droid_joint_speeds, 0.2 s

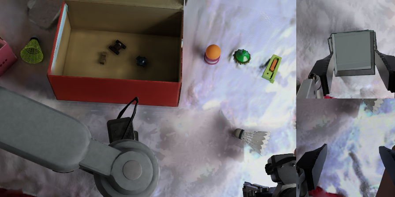R joints 13 -2 -78 121 86 -32 14, 376 -327 181, 40 15 -90, 35 -94 0, 65. L joints -8 -83 77 -98 -148 -30 -79, 348 -63 111, 19 8 -98, 36 -93 0, 46. Camera 142 -153 975, 41 10 -91, 23 -97 0

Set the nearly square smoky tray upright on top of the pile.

[0.00, 0.00, 0.00, 0.00, 0.00, 0.00, 0.00, 0.35, 0.00, 0.00, -0.01, 0.02, -0.04, 0.05, 0.01, 0.39]
